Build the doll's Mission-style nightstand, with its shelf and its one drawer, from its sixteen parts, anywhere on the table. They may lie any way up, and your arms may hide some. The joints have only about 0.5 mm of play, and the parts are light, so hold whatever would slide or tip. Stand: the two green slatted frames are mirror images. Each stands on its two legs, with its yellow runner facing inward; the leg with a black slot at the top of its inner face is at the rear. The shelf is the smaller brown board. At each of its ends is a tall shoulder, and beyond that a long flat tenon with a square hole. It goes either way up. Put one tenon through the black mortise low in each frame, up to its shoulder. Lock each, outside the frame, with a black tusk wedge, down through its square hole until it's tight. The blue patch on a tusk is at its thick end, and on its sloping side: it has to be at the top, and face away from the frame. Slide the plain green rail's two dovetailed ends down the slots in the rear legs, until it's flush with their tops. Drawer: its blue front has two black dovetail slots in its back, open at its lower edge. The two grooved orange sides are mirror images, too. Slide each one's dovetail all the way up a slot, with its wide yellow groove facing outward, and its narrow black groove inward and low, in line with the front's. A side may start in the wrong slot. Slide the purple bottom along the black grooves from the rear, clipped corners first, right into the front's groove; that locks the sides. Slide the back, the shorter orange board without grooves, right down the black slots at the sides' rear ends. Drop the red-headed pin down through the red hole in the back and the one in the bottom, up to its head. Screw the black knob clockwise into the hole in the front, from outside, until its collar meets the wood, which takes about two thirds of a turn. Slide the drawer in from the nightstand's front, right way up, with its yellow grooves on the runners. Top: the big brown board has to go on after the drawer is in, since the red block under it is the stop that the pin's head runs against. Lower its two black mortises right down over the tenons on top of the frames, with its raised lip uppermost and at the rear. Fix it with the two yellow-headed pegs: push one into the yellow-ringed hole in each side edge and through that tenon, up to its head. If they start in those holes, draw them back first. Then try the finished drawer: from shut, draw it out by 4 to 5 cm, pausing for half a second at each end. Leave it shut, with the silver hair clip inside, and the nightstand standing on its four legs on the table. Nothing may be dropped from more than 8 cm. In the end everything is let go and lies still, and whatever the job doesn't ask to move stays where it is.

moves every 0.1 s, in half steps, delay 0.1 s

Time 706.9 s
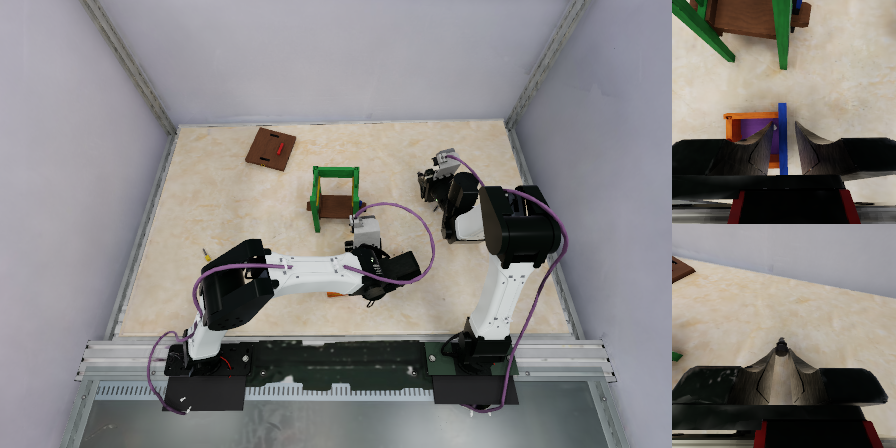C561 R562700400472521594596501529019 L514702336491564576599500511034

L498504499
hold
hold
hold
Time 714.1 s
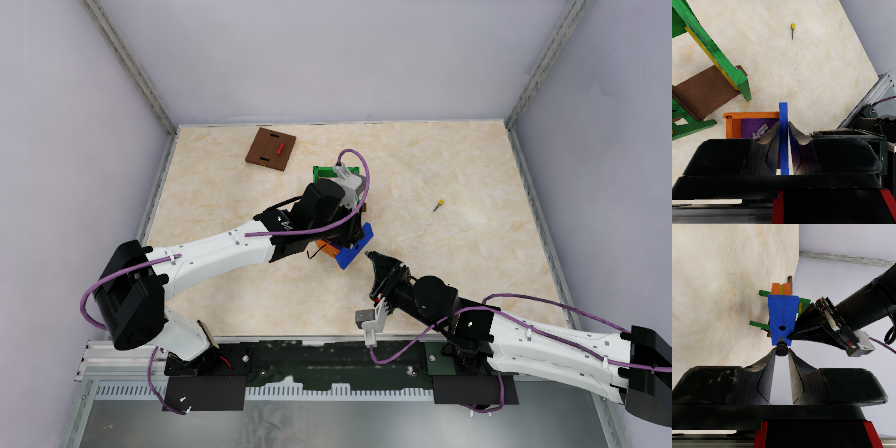C561 R518678324428532562472405517019 L514676342565561546572469438013

R488498514507502497490 L499506502
R486494514509500501490 L499506502
R484492513508500503490 L500504500
R484492513507500504490 L500504500
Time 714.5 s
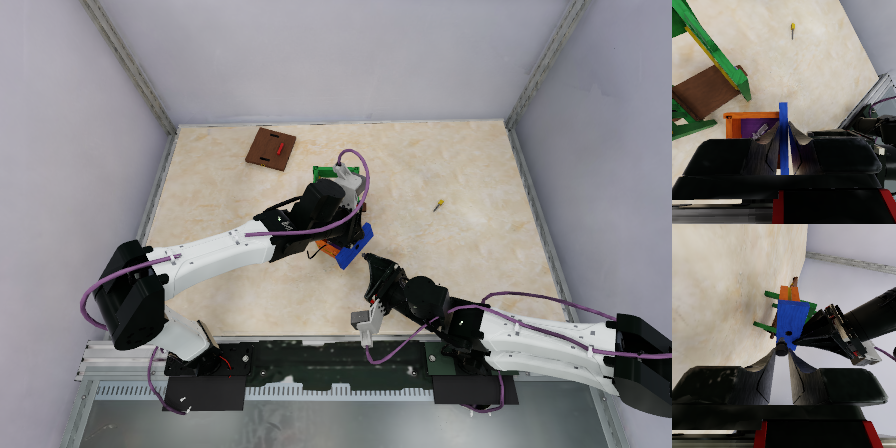C561 R516681325429534562469406516019 L514677342565561546573469438013

R488492511507500504490
R492490509507500504490
R496484507507500504490
R499488504505500503490
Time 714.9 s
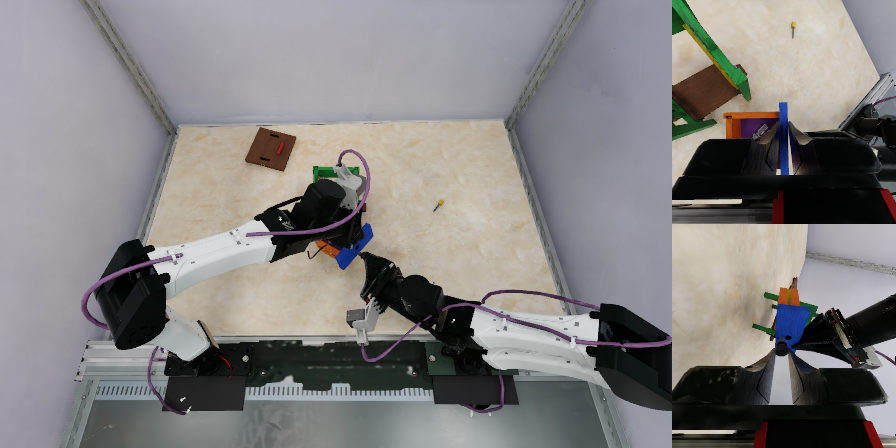C561 R515681327429533562470406515019 L514677342565561546573469438013

R501492503
R501494503
R502496501
hold
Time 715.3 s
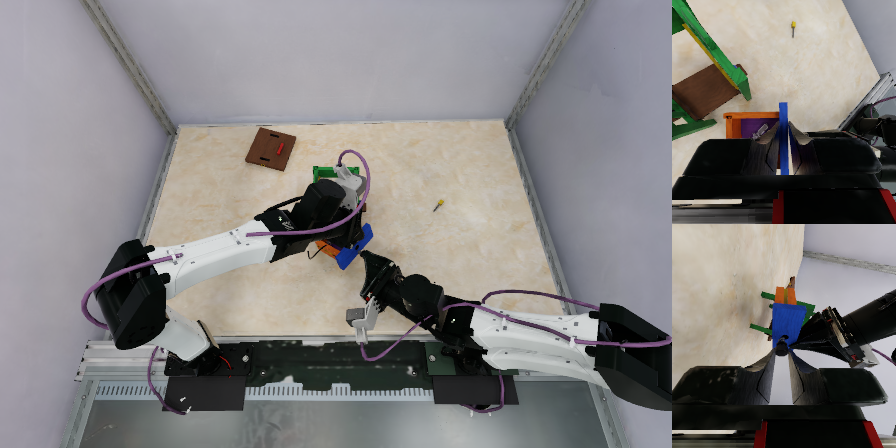C561 R515680327429532563470406515019 L514677342564561546573469439013

hold
hold
hold
hold
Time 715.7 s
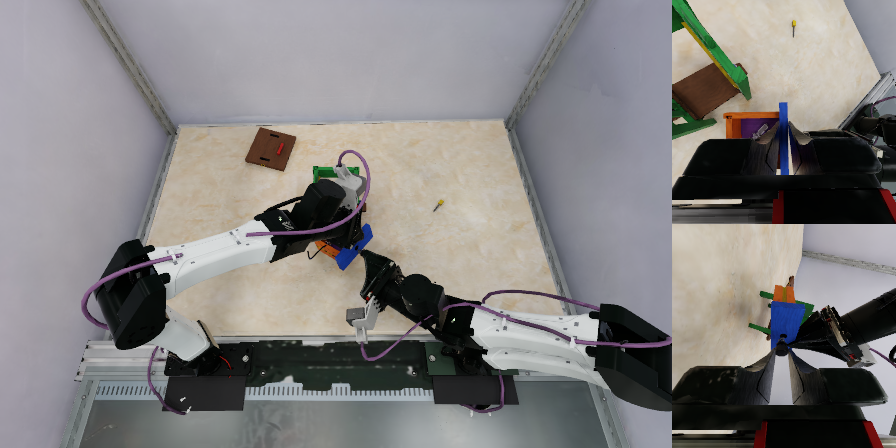C561 R515680327429531563470405514019 L514677342564562545573469439013

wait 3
R497502501499498502490
R495502504
R495502504
R493504500
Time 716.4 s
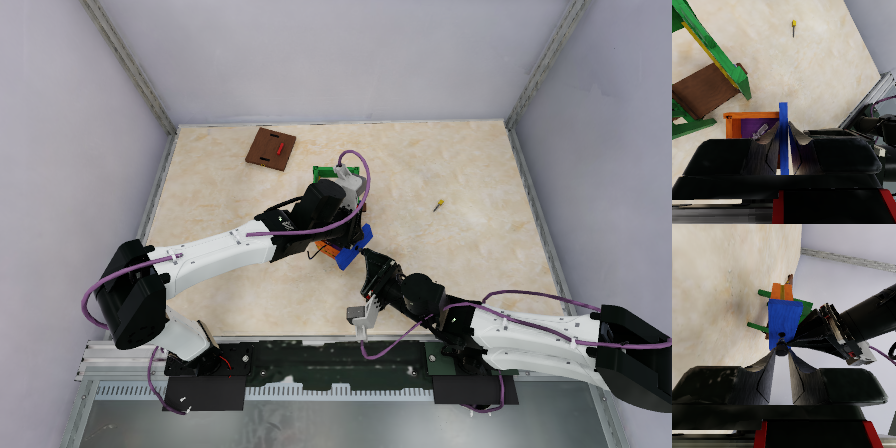C561 R515679328430530564472405514019 L514677342564562545573469439013

R491506496497494501490
R492504494497494501490
R493506496497494501490
R493506496
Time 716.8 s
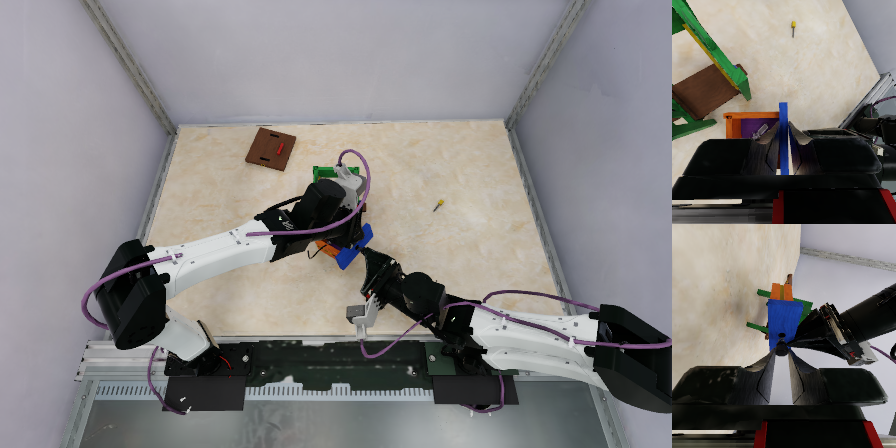C561 R515679328429530564472405514019 L514677342564561546573469439013

R495506497
R495506497
R497504498
hold
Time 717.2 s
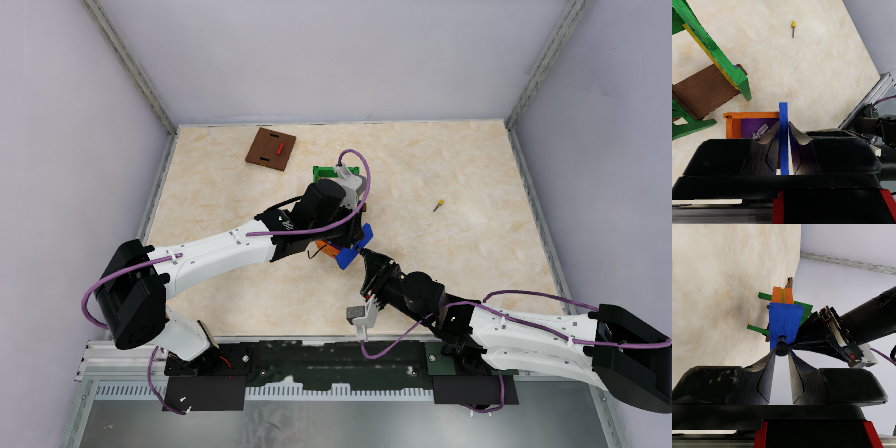C561 R514680328428531562472405514019 L514677342564561546573469439013

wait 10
R503498499
R503498499501500498490
hold
hold
hold
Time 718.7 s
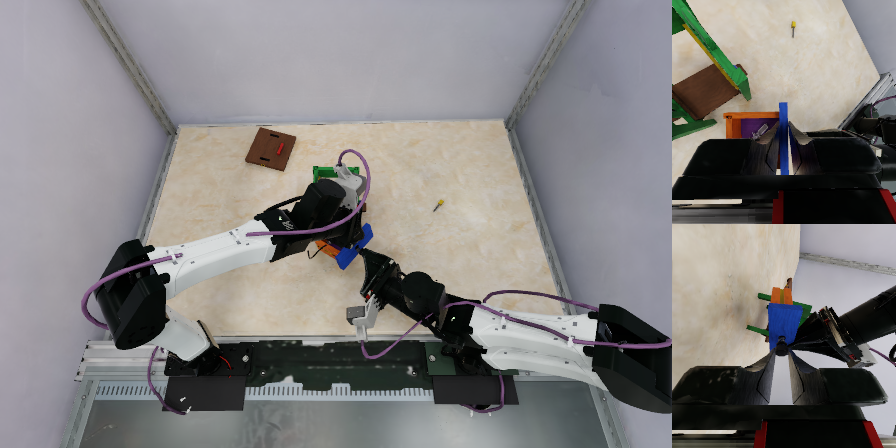C561 R514679328427530562472405514019 L514677342564561546573469439013

R503504499
R502504501
R502504501
hold
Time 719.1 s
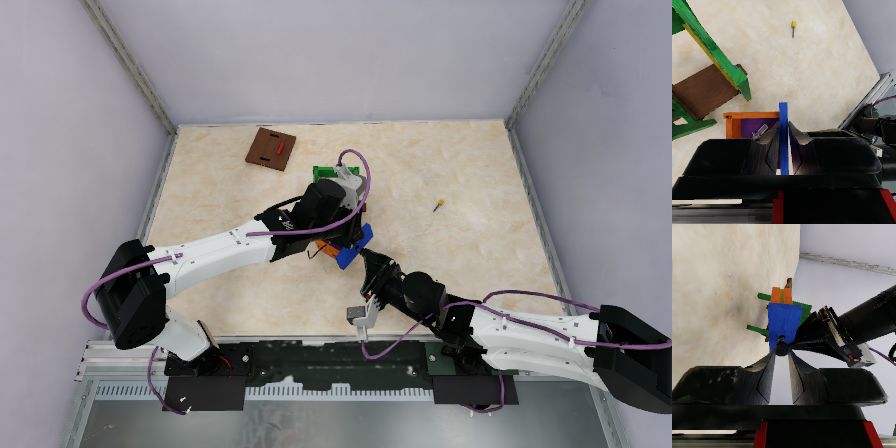C561 R514679328428531562472405514019 L514677342564561546573469439013

hold
hold
hold
hold
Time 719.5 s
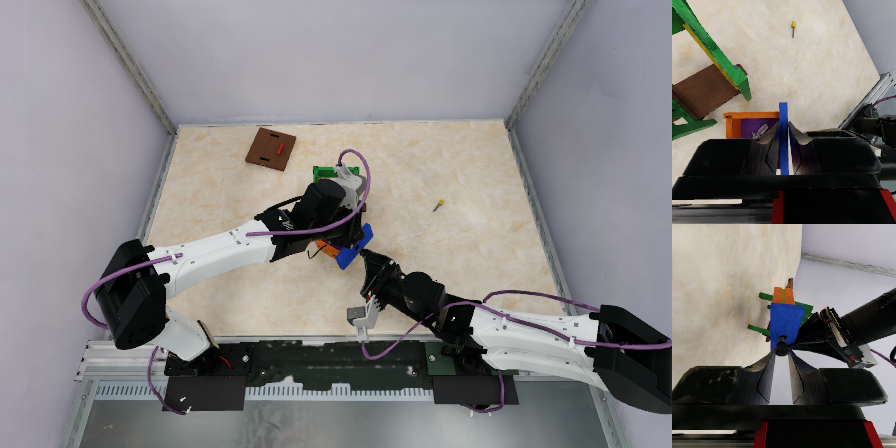C561 R515680328428531562471405514019 L514677342565561545573469438013

L503500495
L508500488500504500490
L508500488
L508500488
L510500485
L510500485
L509500487
L507500490
L504500493
L503500495
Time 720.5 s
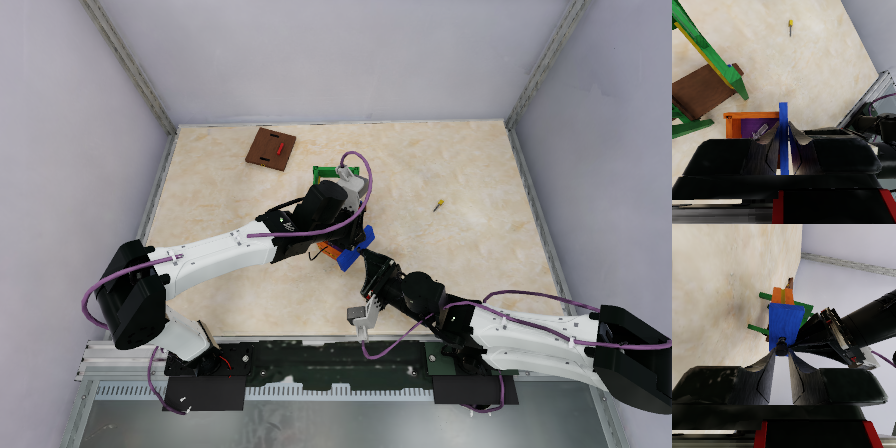C561 R515680328428531562471405514019 L515677341565561545572469438013

L503500495
L503500495
L503500495
L502500497
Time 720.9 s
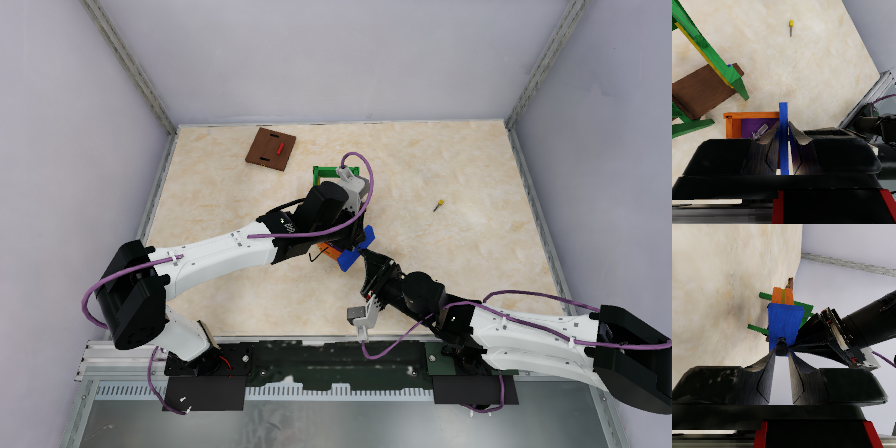C561 R515680328428531562471405514019 L515677341564561546572470438013

hold
hold
R498500499511494491490
R498502499525490481490
R498502499533486472490
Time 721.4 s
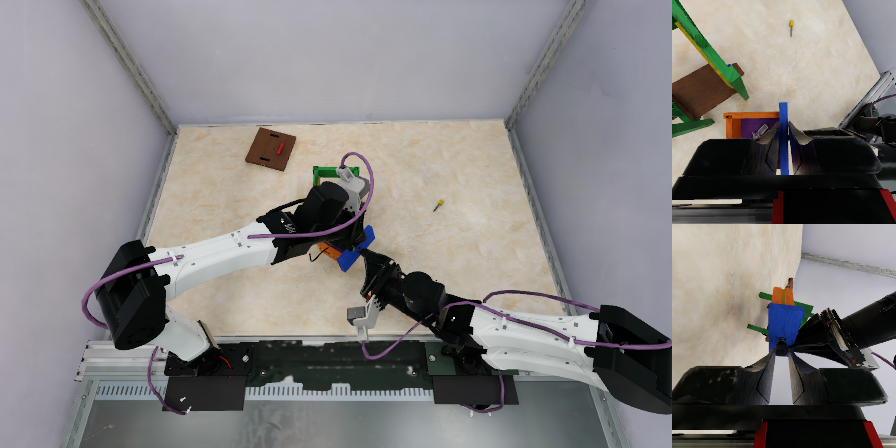C561 R514680328428532562468406510019 L515677340564562546573470438013

R499502497541484467490
R501502496544482467490
R501504496545482465490
R499500494522490486490
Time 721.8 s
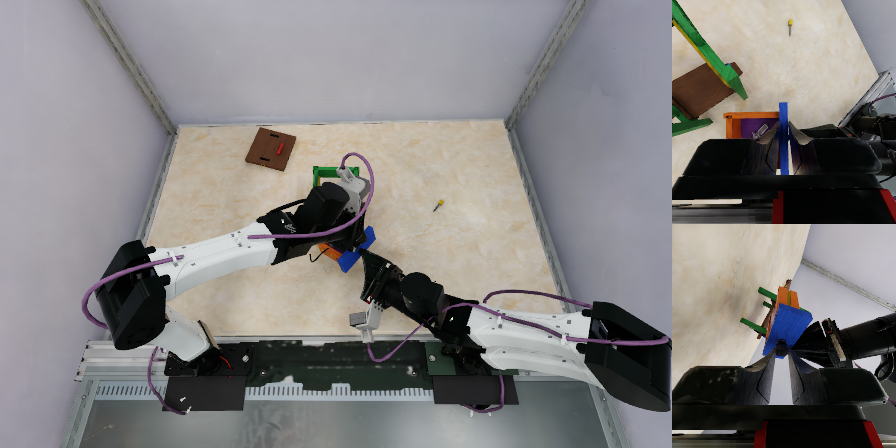C561 R514681328428532562454411494019 L516677340565562545572469438013

R497498493498500506490
R499496494478508522490
R501496496467512531490
R499494497461516537490
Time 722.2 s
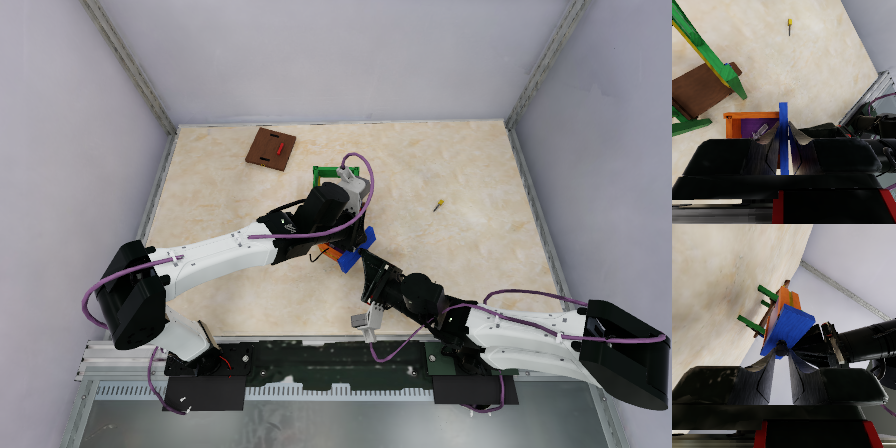C561 R514681328428532562453412491019 L516677340565562545572469438013

R499494497457518539490
R499494497466514530490
R501496498477510520490
R502496497487506513490
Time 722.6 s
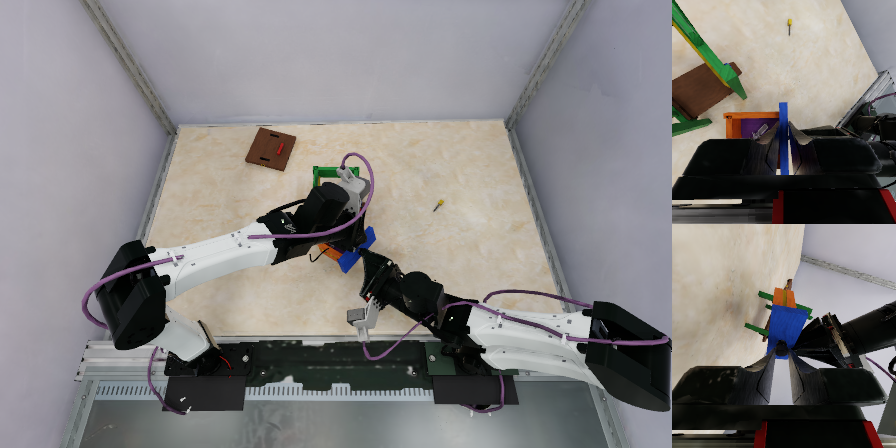C561 R514680328428531562467406510019 L516677340565562545572469438013

R499496497493504507490
R499496497494504506490
R501496498495502504490
R499496497
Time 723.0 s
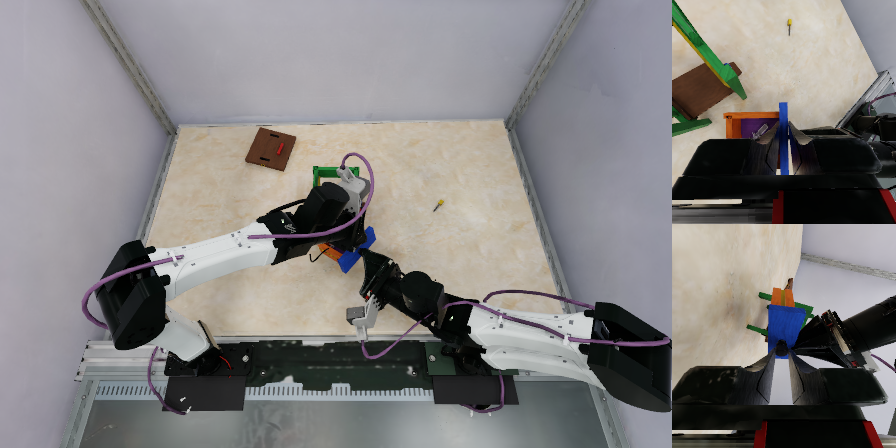C561 R514680328428531562470406512019 L516677340565562545572469438013

hold
hold
hold
hold
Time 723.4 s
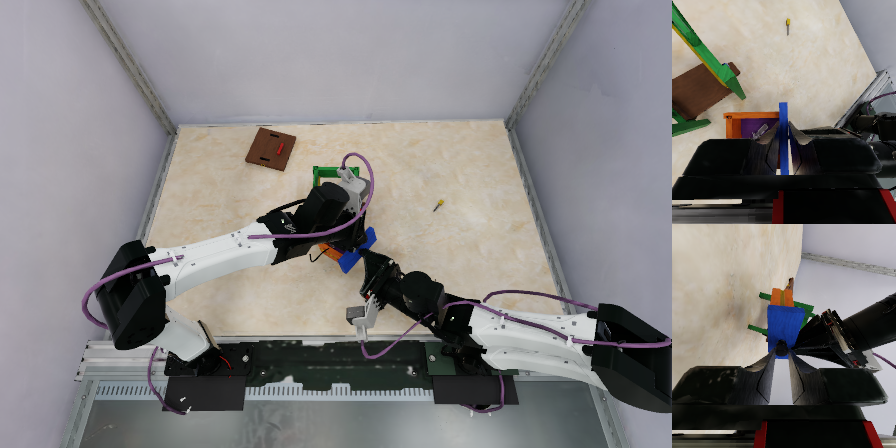C561 R514680328428532562471405514019 L516677339566561544571469438013

hold
R500498500491504511507
R500498500479510520500
R499496502468514529500
R499496502463516533500
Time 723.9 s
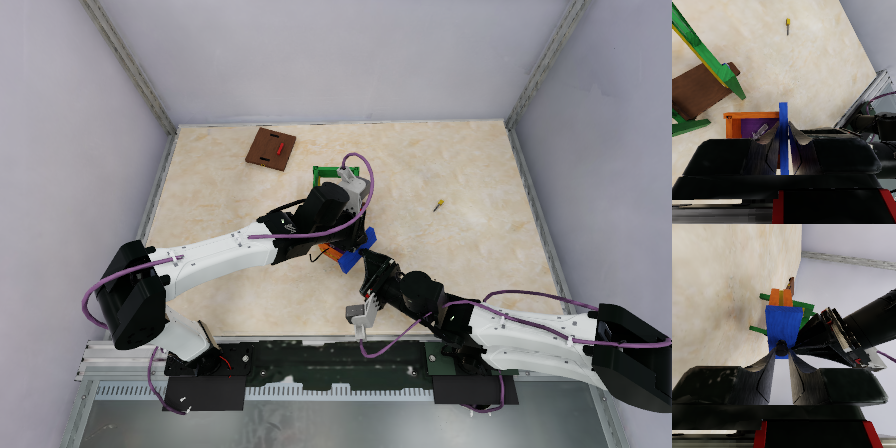C561 R514680328428531562475405519020 L516677339566561544571468438013

R501498503459518535500
R501498503459518535500
R501498503458518537500
R501498503458518537500
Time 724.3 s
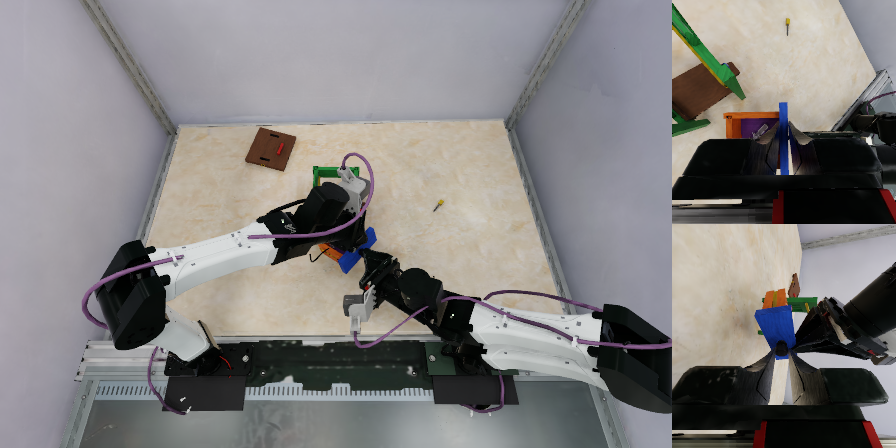C561 R514680328429532563492408537020 L516677339566561544571468437013

R502496504457518539500
R501496503457518539500
R501496503457516539500
R499498502457516539500
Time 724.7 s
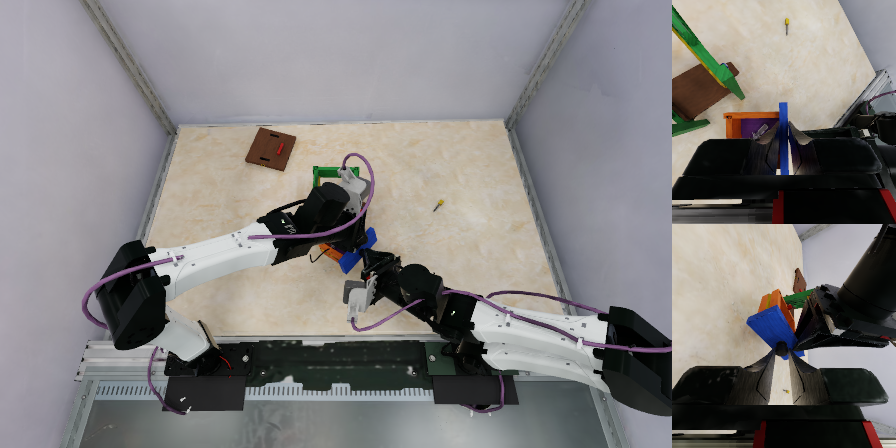C561 R514679328429532563511417554020 L516677339566561544571468437013

R498498503457514539500
R499498504457516539500
R501498503457516539500
R501498503460516538500
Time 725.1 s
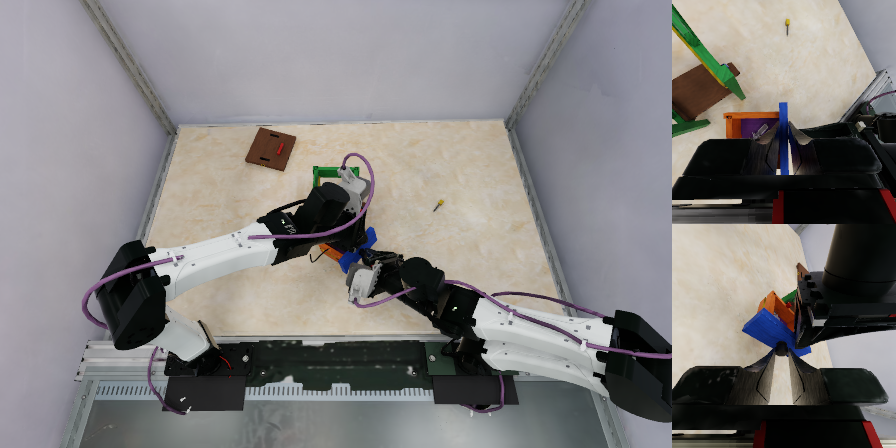C561 R514679329429532563532434569020 L516677339566561544571469437013

R501498503460516538500
R501498503458516537500
R501498503458516537500
R501498503458516537500
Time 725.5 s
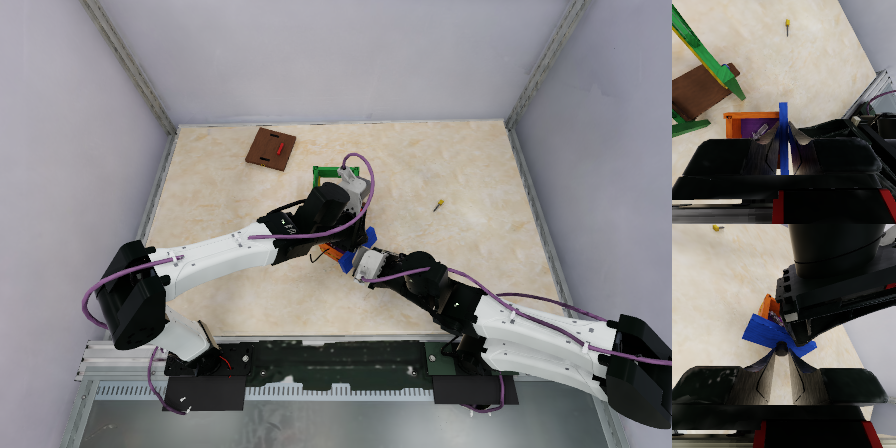C561 R514678329430532564546452575020 L516677339566561544571469437013

R501500503458516537500
R501500503458514537500
R501500503458514537500
R502500501458516537500
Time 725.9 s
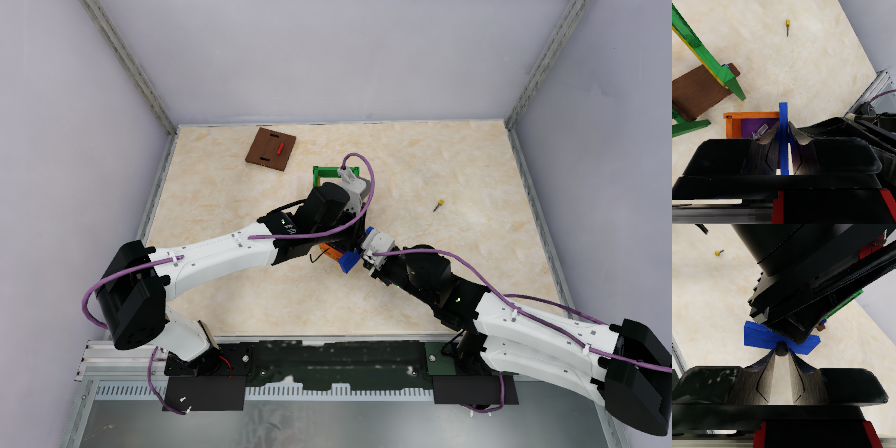C561 R514678330430532564559476577020 L516677340566561544571469437013

R502500501458516537500
R502500501458516537500
R503500502458516537500
R503502502458516537500
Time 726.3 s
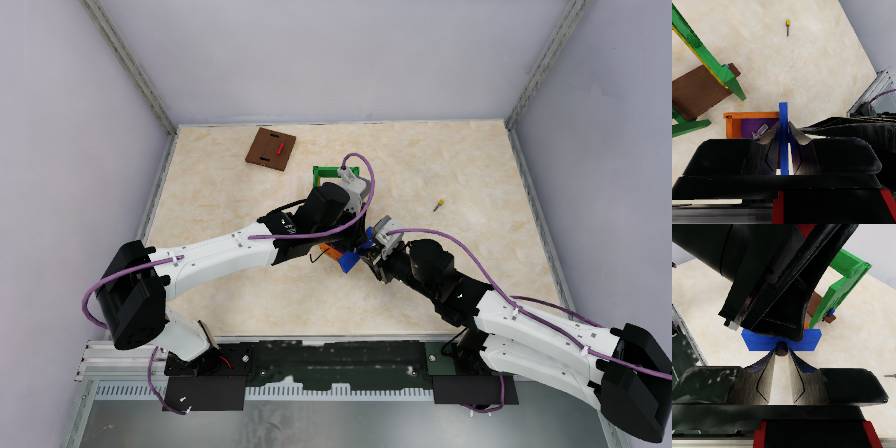C561 R514678330430532564568502574020 L516677340566561545571469437013

R503502502458516537500
R502502501458516537500
R502502501457516539500
R501504503456516540500
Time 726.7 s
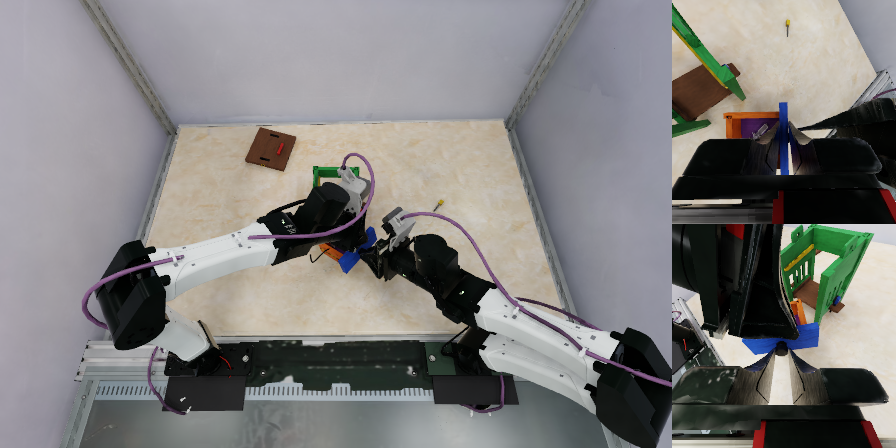C561 R515678330430532564571525565020 L516677339566561544571469437013

R501504503456518540500
R501504503456518540500
R502504501456518540507
R503506502455518542500
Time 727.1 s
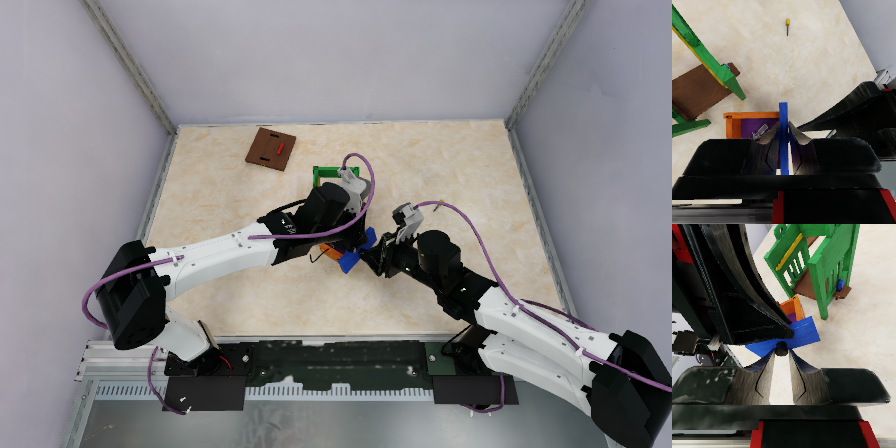C561 R515678331430534563570548552021 L516677339566561544571469437013

R502506501457518543500
R502508501457518543500
R500508500458518541500
R500508500461516541500
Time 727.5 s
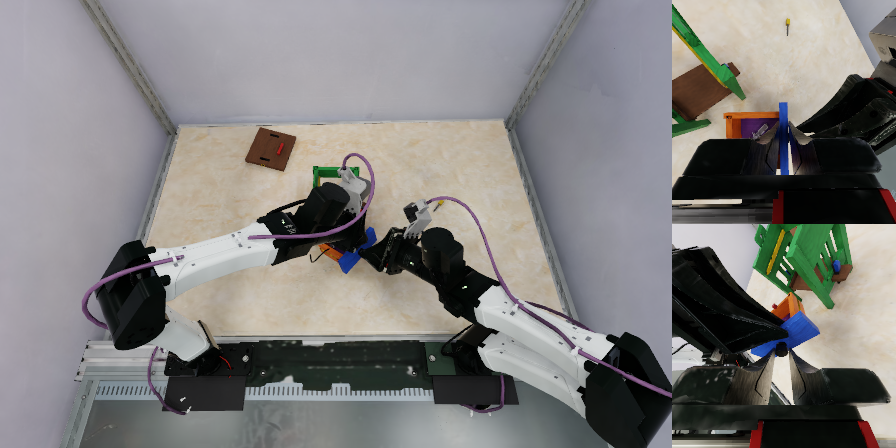C561 R516679331431535563563572530021 L516677339565561544571469437013

R501508498461516541500
R499508497461514541500
R501508496461514541500
R501508496459514543500
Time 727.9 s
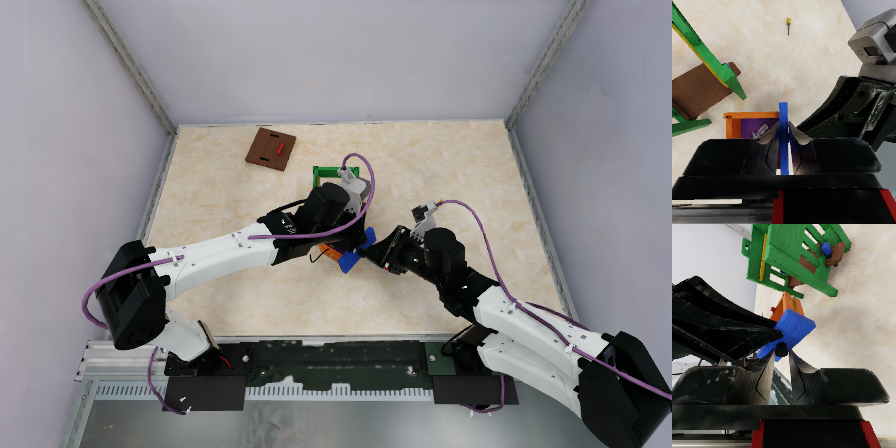C561 R516679332431535563552585510021 L516677339565562544572469437013

R501506496459516543500
R499506494459514543500
R498506496469510532500
R498504496482504524500
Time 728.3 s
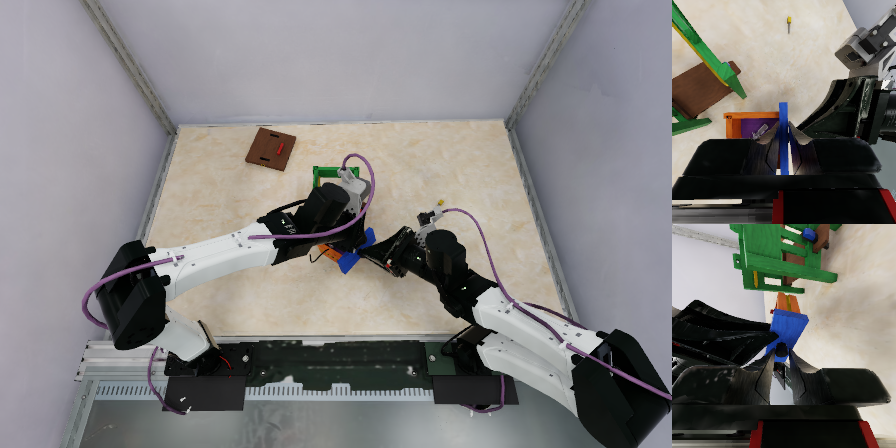C561 R516680332431535564538592489021 L516677339565562544572470438013

R499502494490500515500
R499502494498498511500 L504498498
R499502494500496507500 L504498498
R499502494501496506500 L504498498
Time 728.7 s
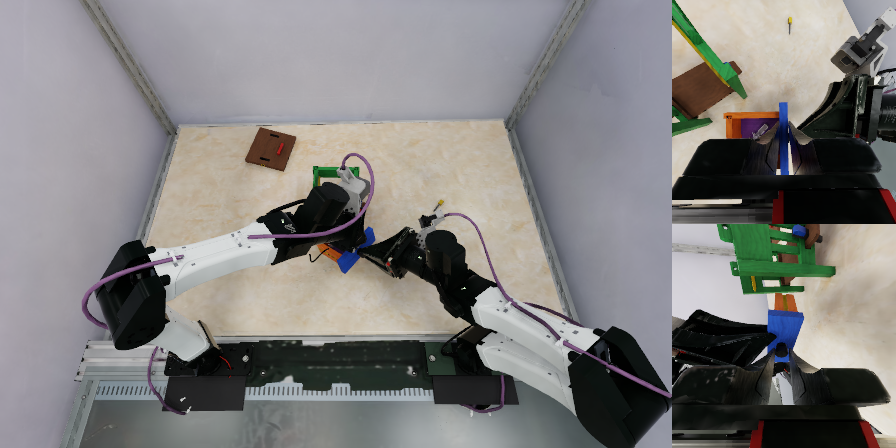C561 R516680332431536564534593484021 L515677340565562544572470438013

R497500493501496506500 L504498498
R497500493
R499502494
R499502497
